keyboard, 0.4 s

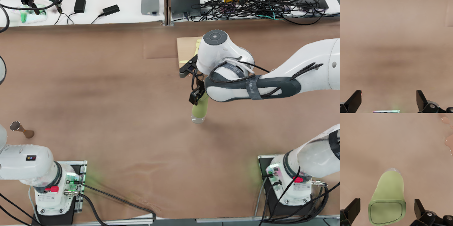R 130 822 474, 0 100 0, 69 0 72, 85. L -489 599 738, 5 98 -17, 100 -4 5, 85. Camera 1036, -1 90 44, 100 1 0

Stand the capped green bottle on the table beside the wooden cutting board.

R> s1 x44
